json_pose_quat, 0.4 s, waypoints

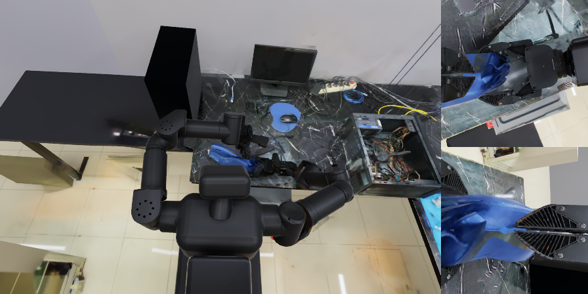R 392 -129 25, 15 92 -35, 99 -16 0, 73. L 396 -124 122, -9 -23 -97, -94 35 1, 6. Camera -174 -4 1212, 50 2 -87, 6 -100 1
{"right": {"position": [0.392, -0.129, 0.025], "rotation": [0.369, -0.627, -0.532, -0.435], "gripper": 0.073}, "left": {"position": [0.396, -0.124, 0.122], "rotation": [0.106, 0.566, -0.815, 0.070], "gripper": 0.006}}

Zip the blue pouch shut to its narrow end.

{"right": {"position": [0.392, -0.128, 0.027], "rotation": [0.370, -0.625, -0.532, -0.436], "gripper": 0.072}, "left": {"position": [0.395, -0.142, 0.109], "rotation": [0.106, 0.563, -0.816, 0.073], "gripper": 0.000}}
